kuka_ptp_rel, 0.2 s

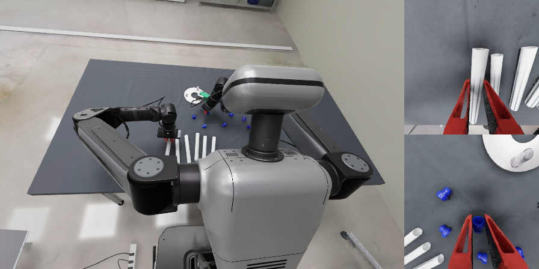R joints 24 175 -110 -21 -72 21, 525 6 46, 15 16 -98, 73 -68 0, 20. L joints -16 136 -55 27 85 -76, 329 223 41, 0 0 -100, -11 -99 0, 18. Camera -110 193 850, 50 -15 -85, -8 -99 13

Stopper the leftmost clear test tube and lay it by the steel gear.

R: PTP_REL {A1 -0.05, A2 0.04, A3 -0.02, A4 0.00, A5 -0.01, A6 0.03}
R: GRIP(0.0)
L: PTP_REL {A1 0.26, A2 0.14, A3 0.05, A4 0.60, A5 -0.35, A6 0.37}
L: GRIP(0.0)
